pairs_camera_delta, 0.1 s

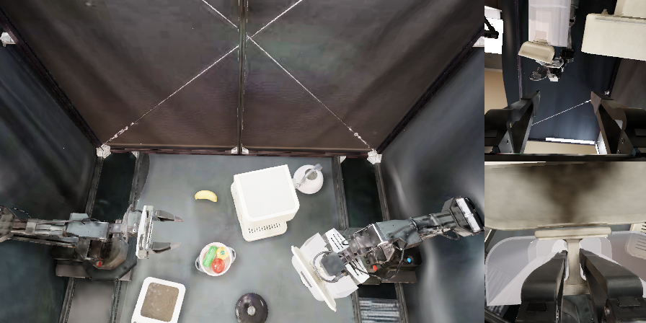R 240 308 927, -42 60 68, -52 -77 37, 11. L -188 208 945, 100 -1 -3, 0 -85 53, 64. Camera 1258, 2 -44 -90

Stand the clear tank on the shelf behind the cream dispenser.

R: position x=-1 y=-2 z=-3 rotation rx=-0.2 ry=-0.7 rz=+0.5 grip=-11 | L: position x=+0 y=+0 z=+0
